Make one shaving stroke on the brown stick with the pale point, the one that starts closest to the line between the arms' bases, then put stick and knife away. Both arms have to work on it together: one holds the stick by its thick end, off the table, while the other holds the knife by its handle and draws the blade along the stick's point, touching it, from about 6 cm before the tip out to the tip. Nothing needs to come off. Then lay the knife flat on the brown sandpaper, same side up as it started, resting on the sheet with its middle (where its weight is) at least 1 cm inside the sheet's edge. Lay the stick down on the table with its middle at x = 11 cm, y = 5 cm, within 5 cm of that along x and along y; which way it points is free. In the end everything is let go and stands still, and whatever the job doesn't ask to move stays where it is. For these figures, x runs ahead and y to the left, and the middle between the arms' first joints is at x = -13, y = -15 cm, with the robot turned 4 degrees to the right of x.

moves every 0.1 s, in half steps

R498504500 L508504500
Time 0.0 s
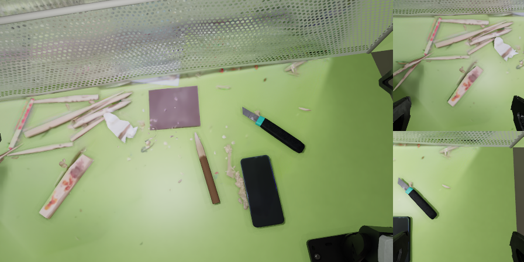C573 R592605303492590543599501516090 L418603276495589545599499514090

R494508499500496500500 L517508498
R488518497500492500500 L538518497
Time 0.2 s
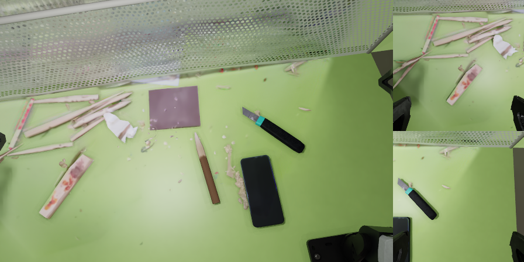C573 R592606303492590543599501516090 L420605275496590543599498513090

R483528496500486500500 L553520495504496501500
R475532494502480500500 L567522494506492501500
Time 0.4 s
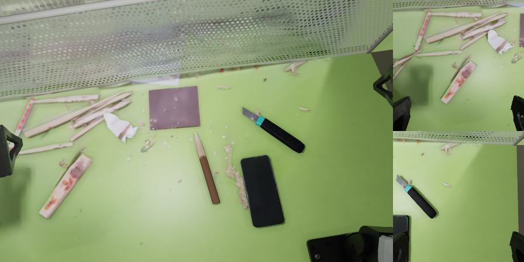C573 R591609303492591541598501518090 L426608275497591542599498510090

R468530494506478501500 L569524495508488502500
R468524496507478504500 L560522499510486502500
